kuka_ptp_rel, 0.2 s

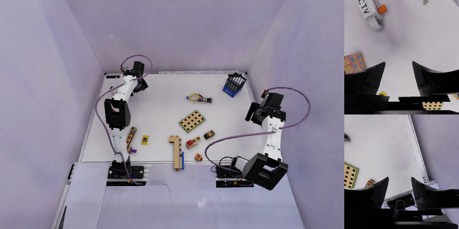R joints -26 65 59 -50 -1 0, 242 -419 167, 50 -23 -83, -42 -91 0, 70. L joints -9 127 116 -56 -23 -40, 502 277 115, 43 33 -84, 60 -80 -1, 80. Camera -178 27 953, 51 1 -86, 0 -100 -2

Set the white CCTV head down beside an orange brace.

R: GRIP(70.3)
L: PTP_REL {A1 2.85, A2 0.37, A3 0.28, A4 0.57, A5 -0.53, A6 -1.63}
L: GRIP(80.9)
